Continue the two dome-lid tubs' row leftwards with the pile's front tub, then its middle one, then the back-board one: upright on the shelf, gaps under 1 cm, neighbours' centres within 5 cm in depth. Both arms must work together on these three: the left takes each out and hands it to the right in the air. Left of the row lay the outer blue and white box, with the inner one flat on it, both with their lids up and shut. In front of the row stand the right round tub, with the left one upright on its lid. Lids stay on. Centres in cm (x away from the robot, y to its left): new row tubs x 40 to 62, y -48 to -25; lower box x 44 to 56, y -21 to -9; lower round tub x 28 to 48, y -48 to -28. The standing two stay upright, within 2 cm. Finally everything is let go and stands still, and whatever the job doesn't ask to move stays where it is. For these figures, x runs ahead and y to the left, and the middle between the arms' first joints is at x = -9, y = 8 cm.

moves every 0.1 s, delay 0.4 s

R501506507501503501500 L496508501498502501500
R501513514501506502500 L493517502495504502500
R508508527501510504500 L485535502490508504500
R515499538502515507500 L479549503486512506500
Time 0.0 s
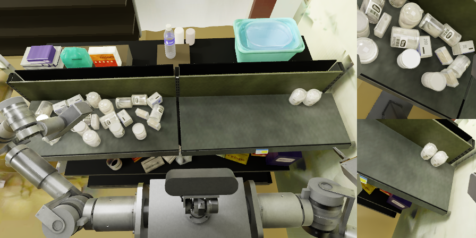C563 R632668312502563577586460531080e690664228 L401692352501581558580465548080e334675312

R516498551502517507500 L474558503483512507500
R516499561502518507500 L473561503483513508500
R512511573502518506500 L474559503484512509500
R507520584503518506500 L475557502485512509500
R500544589502518505500 L482542501489509507500
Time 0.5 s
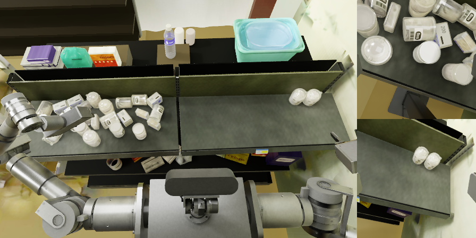C563 R635669327510559580594467513080e687657229 L395707353503589545590478538080e330685306

R494560591502518504500e431413611 L489527500492505504500e501511501
R489585578501517502500e424439638 L496513501496502502500e502507503
R487599565502517501500 L500505500
R489604541502516502500e436514649
R491602520503516502500e447543630
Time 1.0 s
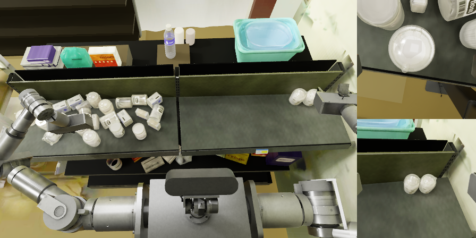C563 R637680376530553579595486473080e665621260 L382734355497598522598499519080e327695299

R499584500504515501500
R504569487503514502500
R505544486502510501500
R505525489501507500500
R503510494501504500500
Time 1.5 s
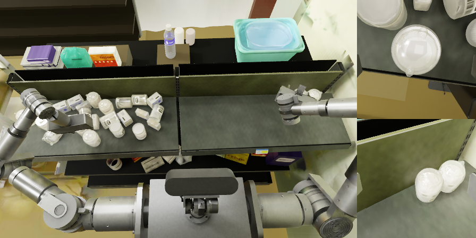C563 R635725395552547571582497443080e636619319 L382735355497598521598499519080e327697300

R500502498
Re503501499
Re504500499
R501499499
R501499499
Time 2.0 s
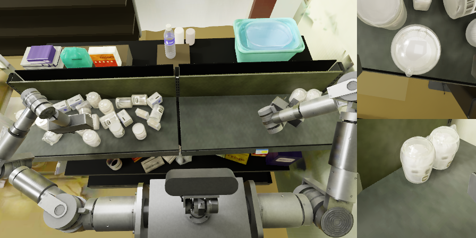C563 R637737391559546566575500434080e629632336 L382735355497598521598499519080e327697300

hold
L500505500
L500510500
L499519499
L499526499
L498529498
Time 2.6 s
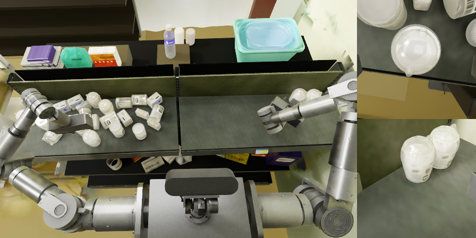C563 R637737391559546566574500433080e630632337 L382735355497598521598499519080e327697299

L499529498
L499527498
L499524498
L499519498
L500516498
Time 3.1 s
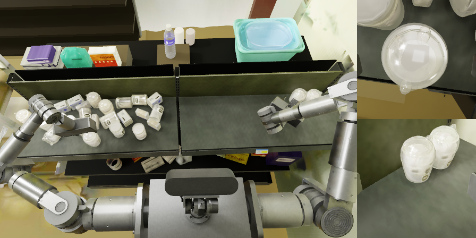C563 R637737391559546566574500433080e630632337 L382746356497598521598499519080e326700296

L500511498
L499507499
L500503500
hold
hold
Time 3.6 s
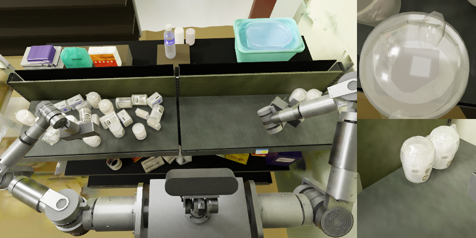C563 R637737391559546566574500433080e630632337 L382756355496598521598499519080e325703293

hold
L500500500500500500495
L500500500500500500495
L500500500500500500489
L500500500500500500489
L500500500500500500489
L500500500500500500495
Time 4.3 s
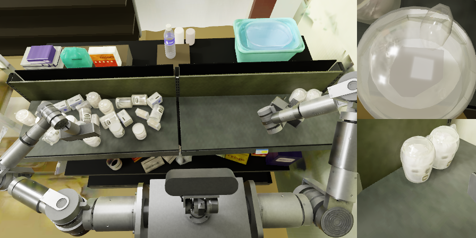C563 R637737391559546566574500433080e630632337 L382757355496598521598500520077e325703292

L500500500500500500495
R491500500500497500500 L500493500500500500495
R481500500501495500500 L500486500500500500505
R460502508502491499500 L500471501
R441504516502487498500e473516518 L500459501
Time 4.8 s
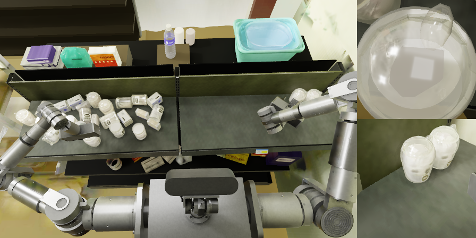C563 R637737391559546566574500433080e629633337 L382757355496598521598500520073e325703292

R432506512502485498500e470519518 L502453504
R429507506502485499500 L504451505
R429506501502484499500 L517462510502502500500
R430505498502483498500 L530474514
R433505495502484498500e471521511 L546488518500504500500
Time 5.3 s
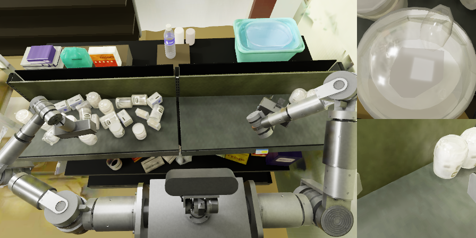C563 R618737395550542576584500445080e620636341 L381745354496598519598500520073e327700297

R435504493502484499500e478525512 L556498522500505500500
R438506490502484500500 L560502523500505500500
R439503490503484500500 L561503522500505500500
R441502489503484499500e478519505 L561503522500505500500
R444501488502485499500e486521506 L561504522500505500500
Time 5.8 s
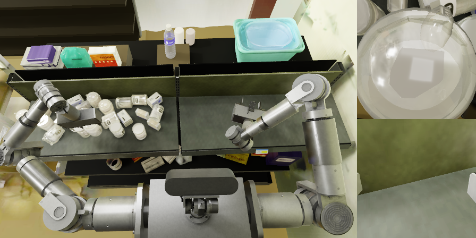C563 R579739394524536590597500474080e600645347 L398731362497598520599500516073e338693317

R442504491501485501500 L562503521500505500500
R438503496503485500500 L560503521500505500500
R437503497503485500500e484520504 L560503521500504500500
R435503497503484501500e492525507 L561503521500504501500
R441505498502486502500 L561503521500505501500
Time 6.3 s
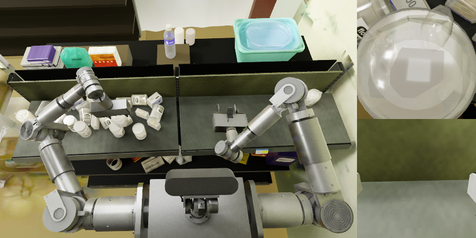C563 R552739390500531595600500500080e590653350 L426733373499598520600499510073e358690337

R443504498502487501500 L562503521500505500500
R458502498502490500500e499521505 L561504521500504500500
R474501498502494500500e510525509 L560504520500504500500
R490504500 L561503520500504500500
R498503500 L561503520500504500500
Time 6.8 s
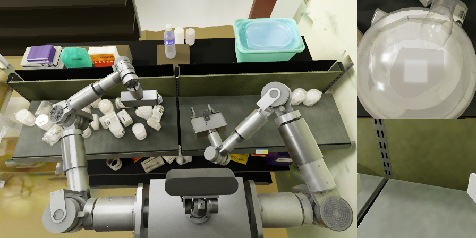C563 R515740388471525592595501530080e582662351 L459735387500598520600499503073e388685350

Re514516507 L558503518500504500500
Re518520508 L556503517500503501500
R502503500 L542502512
L528501506500502500500
Re511512504 L514500503
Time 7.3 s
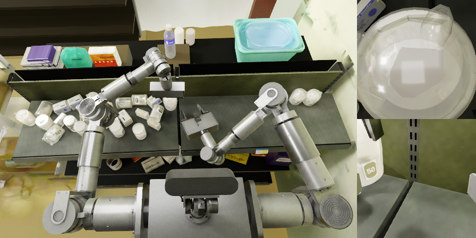C563 R508740387465523591593499536080e582668352 L487737398502598520600499496073e414682354

Re512513504 L505500500
L501500500
hold
hold
hold
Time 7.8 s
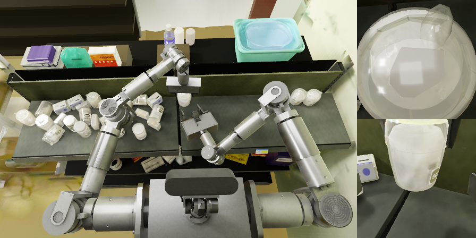C563 R508740387465523591593500536080e586673354 L502738404502598520600499493073e433680352

hold
R499501505
R497503509
R495506518
R493508525e515519505
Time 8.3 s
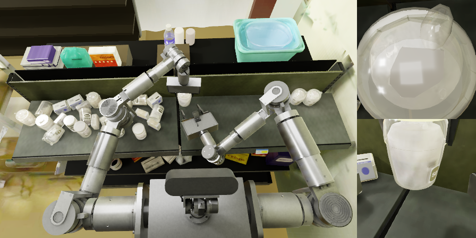C563 R508741387465524591593500536080e587676355 L502738404502598520600499493073e433680351

R492508529e517523505
R493510529
R494508524
R495506520
R496504514e508514502
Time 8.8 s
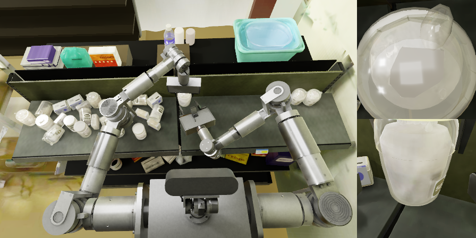C563 R505743397465523591593499536080e590680356 L502738404502598520600499493073e433680351

R498502508e510515502
R501503503499500500495
R501501501499500500495
R500499501500500500489
R500499500500500500489
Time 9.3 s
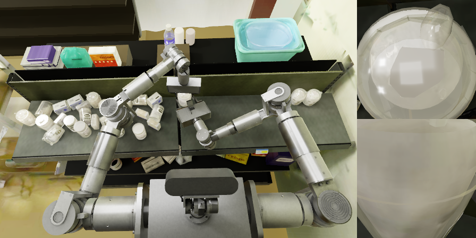C563 R502746406466523591593500536080e593685357 L502738404502598520600499493073e433680351

R501500500500500500489
R500500500500500500489
R500500500500500500495
R500500500500500500495
R500500500500500500495
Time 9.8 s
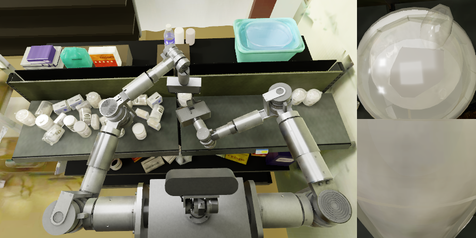C563 R501746406465524590593500536069e594687357 L502738404503598520600499493073e433680351

R500500500500500500505
hold
hold
L500500500500500500514
L500500500500500500507
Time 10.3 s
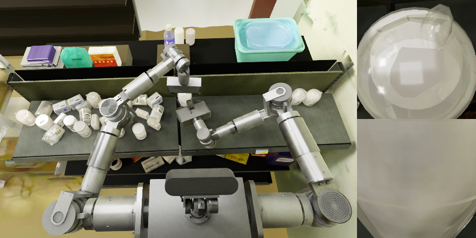C563 R501746406465524590593500536069e594687357 L502738404503598520600499493073e433680351

hold
hold
hold
hold
R500503500 L500494500
R500506500 L499489500
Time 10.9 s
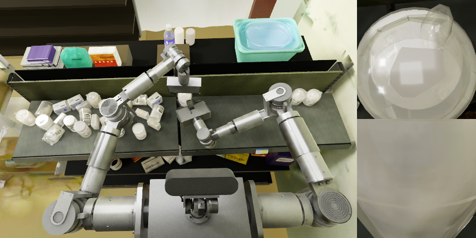C563 R501746406465524590593500536069e594688357 L502738404503598520600499493079e433679351

R500512500 L500477500
R500517500e503523500 L500468500
R508518500500502500500e507525500 L489471501
R517518500499504500500 L477478501502500500500
R534512501499508500500 L456490502e449493508
R551507502500512500500 L440500502502500499500e432501509
R560504502500513500500 L429505504503499500500
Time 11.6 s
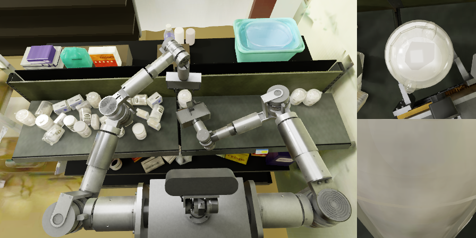C563 R503752407466524591594499535069e596692357 L501727403502598520600500493079e429674351

R563503502500514500500 L429508502503499500500
R563502503500515500500 L430508501
R563502503499515500500 L430508501502499499500
R563502503499514500500 L431508501503499499500
R566502503500514500500 L429508500
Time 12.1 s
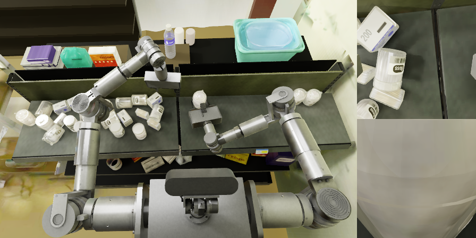C563 R525755408483523596598500518069e603696357 L476725403502597524600500491079e406674352

R566502503500515500500 L429508500502499500500
R566502503500515500500 L429508501503498500500
R566501503500515500500 L429509500
R566502502500515499500e526493495 L429509500502499499500
R566501503500515499500e526492494 L432508500
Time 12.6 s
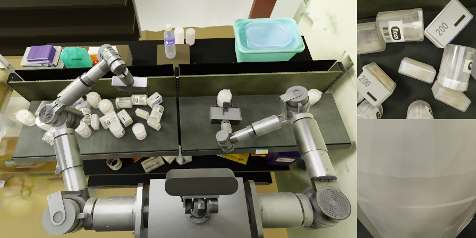C563 R559756410509524597600500490069e617697357 L441729402502596529600500492079e373681345

R565499504500515500500 L434508499502498499500
R565500503500515500500 L452506499
R563501502500515500500 L467505498
R560501502500514500500 L484502500
R559500502501513500500 L495501500
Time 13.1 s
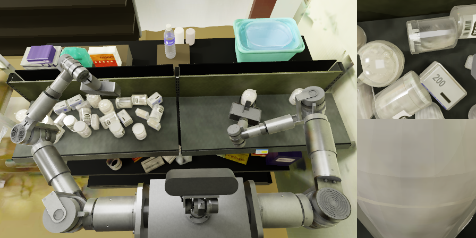C563 R596758411538525589592499461069e633695353 L403733402503594533600500492079e348689329

R558500501501513500500
R556501501500513500500e519491491
R547504502500511500500e514493493
R537505504500507499500
R524511503500504500500
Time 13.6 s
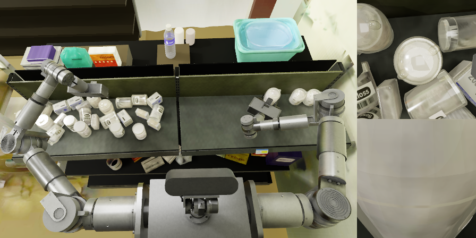C563 R625758413557524578581499441069e645694349 L394734402502594534600500494079e342691322

R514513502
R506513501
R503511500
R501507500 Le498495498
R500504500 Le498495498
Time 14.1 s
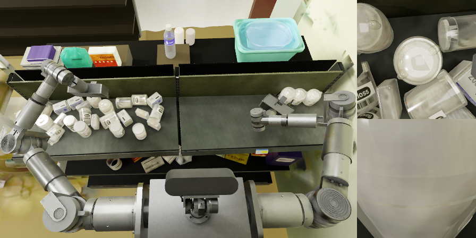C563 R644760415568524570572500430069e652693346 L394735402502594534600500494079e342691322

R499502500 L498498500
hold
hold
hold
hold
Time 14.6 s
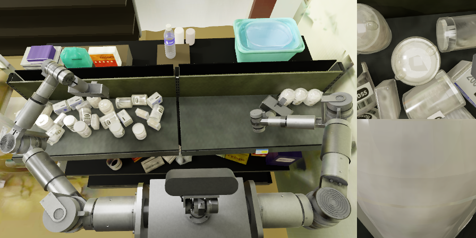C563 R645764415568524569572500430069e652695345 L395735402503594534600499493079e341690322

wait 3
R500500500500500500507 L500505499501498500500
L500510499501497500500
R500500500500500500514 L499520498500496501500
R500500500500500500511 L499527497499494500500
R498500497 L499530497499496500500
R496499495 L499530498
R488496489 L500527498
R482494482 L500524498
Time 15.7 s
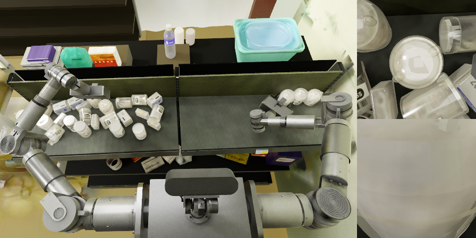C563 R645765415568524569572500430078e652696346 L395739401501594535600500498079e341692321

R478493480 L499520499
R477493480 L499517499
R482495485 L500512499
R487497491 L500508499
R494499496 L500504499
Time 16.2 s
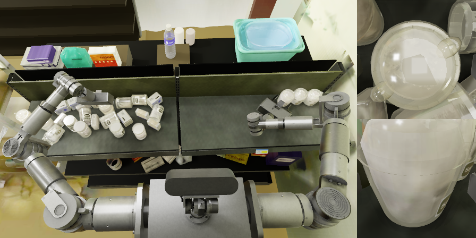C563 R640763409568524570572500430080e650696347 L395753401500594535600500501079e340697320

R498500499
hold
hold
L500500500500499500495
L500500500500500500495
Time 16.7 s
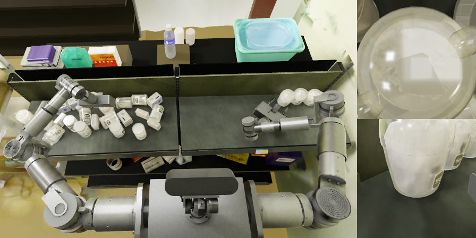C563 R633761403567524570572500431080e646696348 L394757401500594534600500501079e340699319

L500500500500500500489
L500500500500499500489
L500500500500500500489
L500500500500500500495
L500500500500500500495
R491499499500498500500 L500493500500500500495
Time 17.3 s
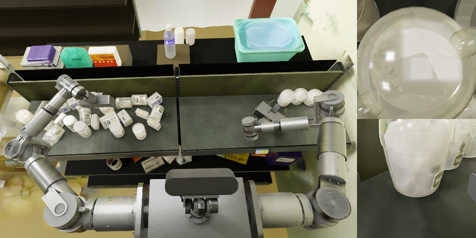C563 R633761403567524570572500431080e646697348 L394757401500594535600500502073e340699319

R482497498500495500500 L500486500500500500505
R463494497500490500500 L500471501
R449492495500487500500 L500459502
R441491495500485500500 L507457503
R436490494500483500500 L513459502
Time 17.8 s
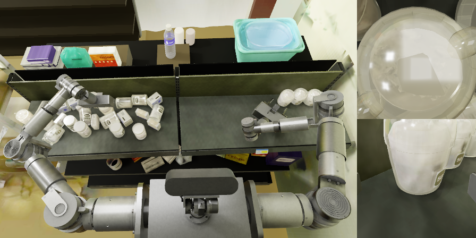C563 R631761403566524571573500432080e644697349 L394756400499594534600500502073e340698320

R435489494500483500500 L531473502
R436489494500483500500e460487511 L547485503501499500500
R437489494500484500500e459485510 L557495502
R436488494500483499500 L562499502500500500500
R435489493500483500500 L565501501
